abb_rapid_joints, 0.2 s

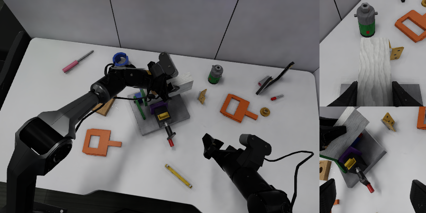R joints 23 63 -35 13 19 29, 283 -178 220, 67 35 -65, -10 -83 -55, 81. L joints -27 128 -103 -40 35 60, 490 -27 140, 37 -60 -71, -85 -52 -1, 35. Camera 101 -46 870, 38 6 -92, 16 -99 0
T_ROB_R: MoveAbsJ [23.4,62.6,-34.9,13.3,18.6,29.1], vmax, fine, tool0;
T_ROB_R: g_MoveTo 81.4;
T_ROB_L: MoveAbsJ [-27.5,127.9,-103.5,-39.8,34.5,59.5], vmax, fine, tool0;
T_ROB_L: g_MoveTo 34.9;

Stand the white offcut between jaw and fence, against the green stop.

T_ROB_R: g_MoveTo 80.9;
T_ROB_L: MoveAbsJ [-27.4,129.6,-103.0,-40.9,33.6,60.9], vmax, fine, tool0;
T_ROB_L: g_MoveTo 0.0;
